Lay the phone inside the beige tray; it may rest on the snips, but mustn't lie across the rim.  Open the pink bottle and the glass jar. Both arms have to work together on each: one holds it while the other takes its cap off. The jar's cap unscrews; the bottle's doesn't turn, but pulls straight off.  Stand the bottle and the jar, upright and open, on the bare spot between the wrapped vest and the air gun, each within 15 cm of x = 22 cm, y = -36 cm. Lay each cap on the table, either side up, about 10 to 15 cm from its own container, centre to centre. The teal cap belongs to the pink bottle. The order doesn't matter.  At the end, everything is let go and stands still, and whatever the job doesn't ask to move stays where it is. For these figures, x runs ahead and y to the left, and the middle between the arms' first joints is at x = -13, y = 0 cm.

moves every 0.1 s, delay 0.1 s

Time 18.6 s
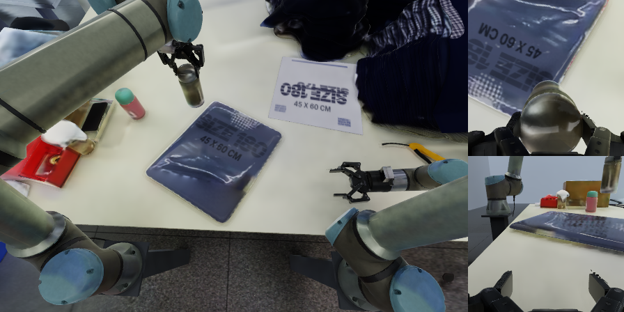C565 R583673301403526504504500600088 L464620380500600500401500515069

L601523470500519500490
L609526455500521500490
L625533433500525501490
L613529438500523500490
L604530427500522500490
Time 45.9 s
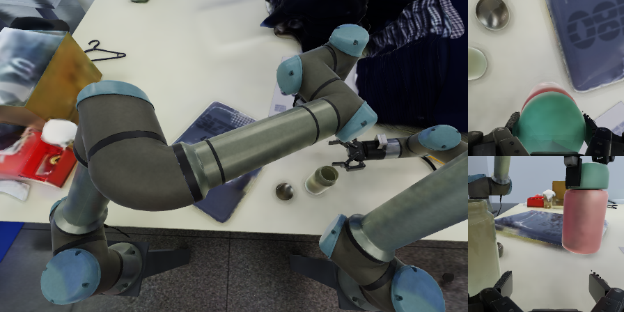C565 R588673331403526504504500600088 L563649347500600500439500579071

L568531440500523500490
L527515472500510500490
L506504494
hold
L500502499
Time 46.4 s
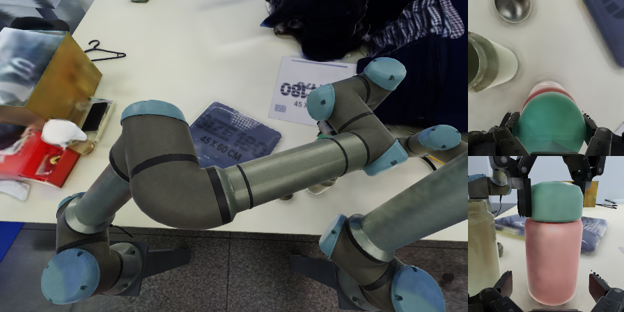C565 R588673331403526504504500600088 L581657332500600500456500590071

L501502499
hold
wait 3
R490500502
R470500505
R462500505
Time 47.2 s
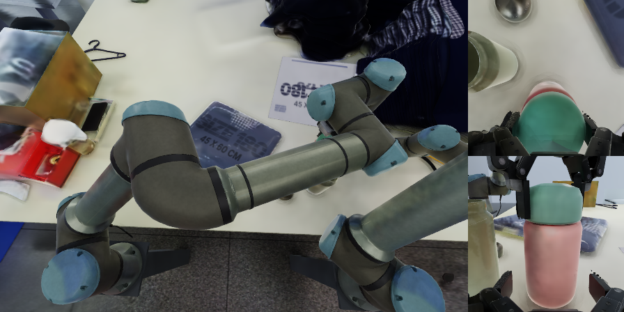C565 R586673332403526504504499600088 L581657332500600500456500590071

R475500503
R492500501
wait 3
L500501500
R498500500 L500502500
R497500500 L500503500
R497500500 L499503500
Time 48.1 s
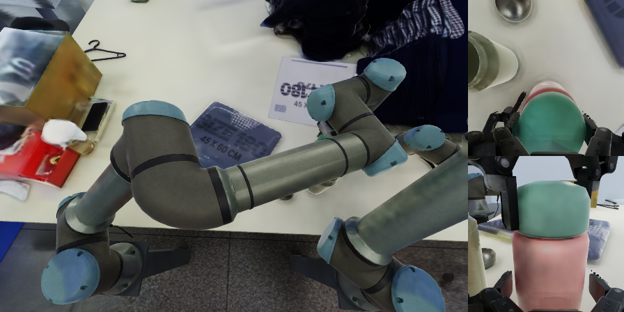C565 R578673333403526504504500600088 L581657332500600500456500590071

R497500500 L499504500
R497500500 L499503500
R497500500 L500502500
R497499500 L500503500
R498499500 L500502500
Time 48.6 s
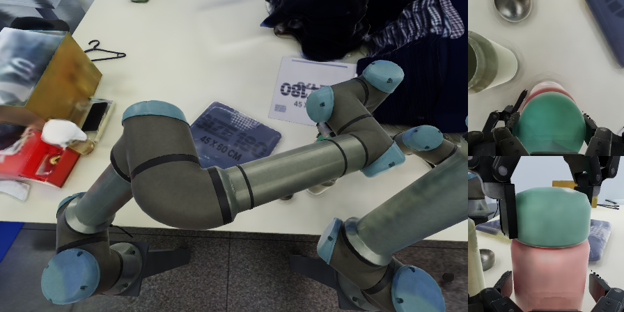C565 R576673333403526504504500600088 L581658331500600500456500590071

hold
hold
R500500500500500500460
R500500500500500500460
R500500500500500500460
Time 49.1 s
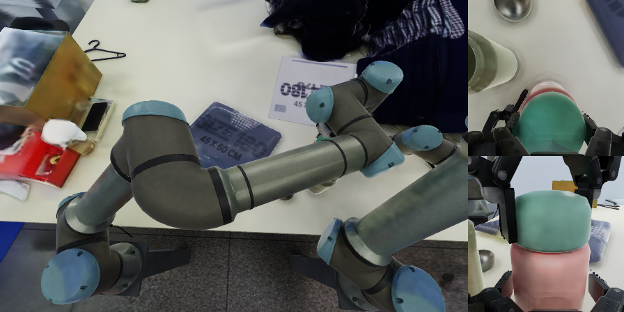C565 R576673333403526504504500600081 L581659332500600500456500590071

R500500500500500500465
R500500500500500500465
R500500500500500500465
L500499500
L500497500
L500496500
L500494500
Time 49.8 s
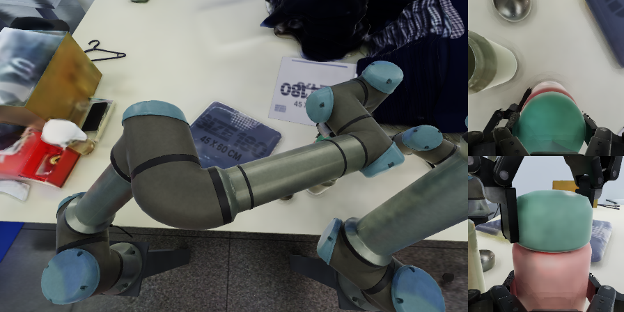C565 R576673333403526504504500600076 L581659332500600500456500590071

L500493500
L500492500
L500493500
L501492500
L501491500
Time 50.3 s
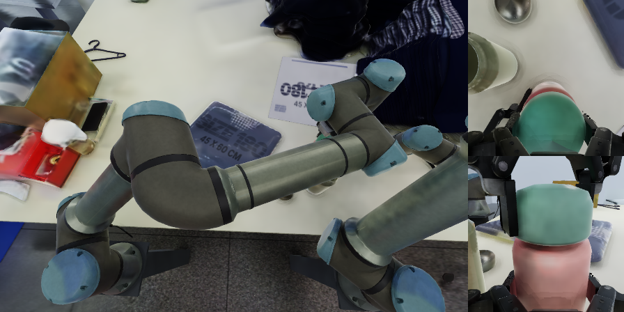C565 R576672333403526504504500600076 L580657332499600500456500590071

L501490500
L501490500
L501489500
L501488500
L501488500
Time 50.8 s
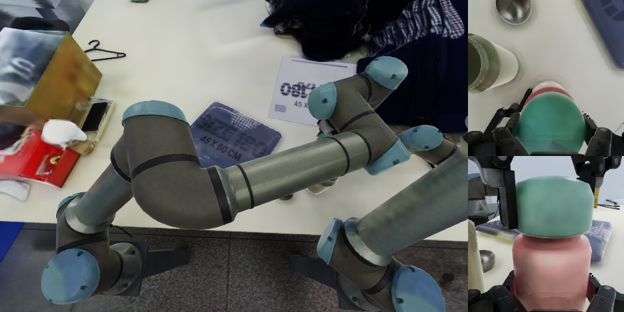C565 R576672333403526504504500600076 L580656331499600500456500590071

L501485500
L501483500
L500484501
L500482501
L494476499
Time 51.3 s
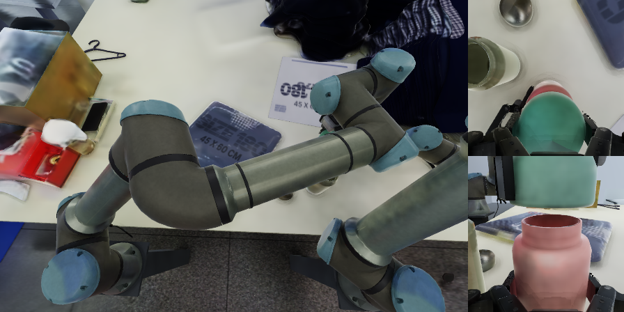C565 R576673333403526504504499600076 L581650331500600500456500590071

L486474497
L469468493
L457467490
L450464489
L452466489
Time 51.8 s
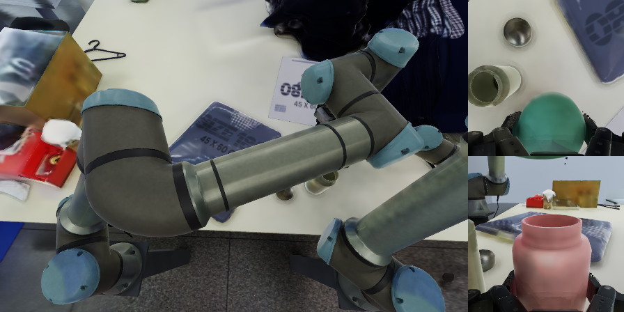C565 R576673333403526504504500600076 L569638328500600500456500590071

L470478494
L487490498
hold
hold
L499508501500501500490
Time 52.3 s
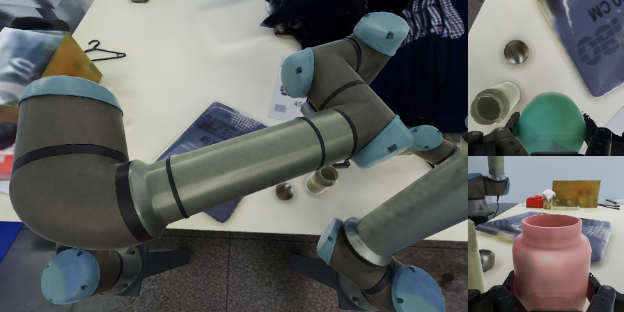C565 R576673333403526504504500600076 L560631326500600500456500590071

L500528502500505500490
L499556502500509500490
L495579501500513500490
L488592498500515500490
L482594496500516500490
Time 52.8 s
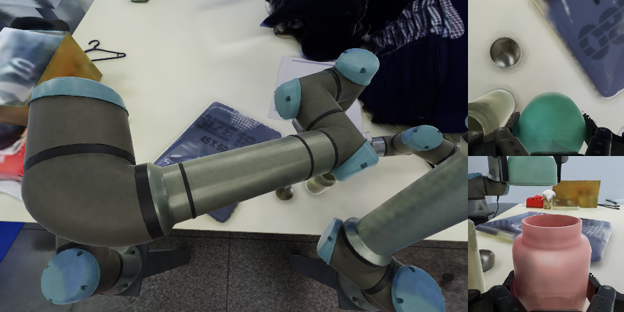C565 R576673333403526504504500600076 L559652326500600500468500595071

L478586494500515501490
L478569494500512501490
L483545495500508500490
L491520498500503500490
L497506500
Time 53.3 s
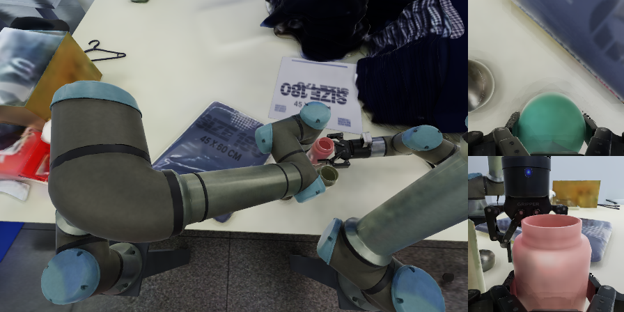C565 R576673333403526504504500600076 L551683324500600500486500599071

hold
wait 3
R500501500 L500505500
L500510500
R500502500 L500511500
L499508500
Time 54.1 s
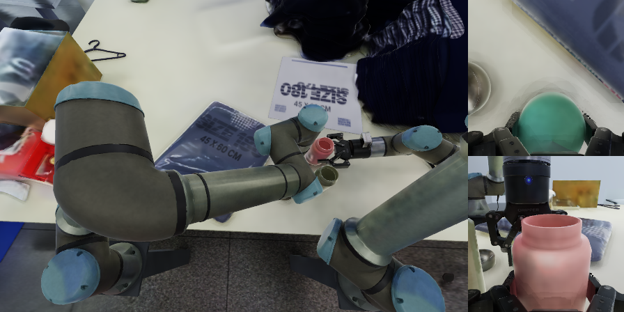C565 R576673333403526504504500600076 L551686324500600500486500599071

L499505500
L499503500
L499502500
hold
R500501500500500500514 L499501500500500500517
